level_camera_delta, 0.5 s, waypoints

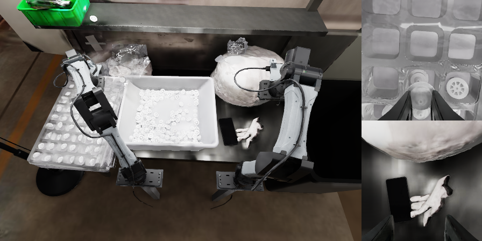R 333 595 442, 1 90 44, 100 1 -4, 46. L -402 754 586, 1 96 27, 100 0 -2, 20. Camera 901, 0 88 48, 100 0 0

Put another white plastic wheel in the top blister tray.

R500499500500499500501 L460506503503509499496
